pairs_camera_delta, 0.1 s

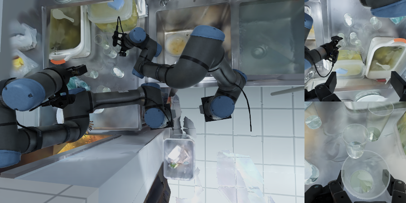R -208 -354 1160, -46 -5 89, 13 -99 1, 65. L -321 -131 706, -2 -38 92, -98 17 5, 88. Camera 1575, -20 -5 -98

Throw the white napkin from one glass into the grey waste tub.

R: position x=+4 y=-14 z=+23 rotation rx=-0.3 ry=-0.5 rz=+2.8 grip=-40 | L: position x=+0 y=+0 z=+0 rotation rx=+0.1 ry=-0.1 rz=+0.1
